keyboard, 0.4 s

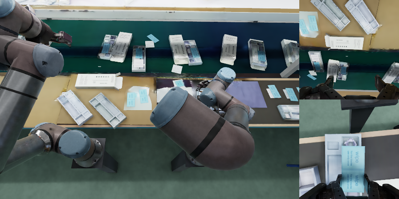R 362 874 448, 0 100 0, -100 0 10, 50. L -380 494 545, -1 86 50, -100 1 -4, 88. Camera 930, 2 87 49, 100 -2 0

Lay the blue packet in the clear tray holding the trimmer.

R> a1 w1 x12
